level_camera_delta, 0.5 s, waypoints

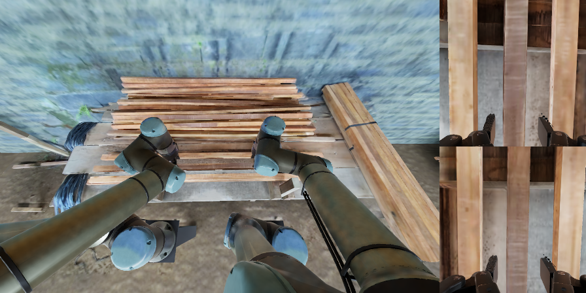R 183 680 290, 0 100 0, 2 0 -100, 48. L -228 680 284, 0 100 1, -2 -1 100, 49. Camera 826, 0 87 49, 100 0 0

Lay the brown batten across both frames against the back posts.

R500557499500500500500 L500557499500500500501
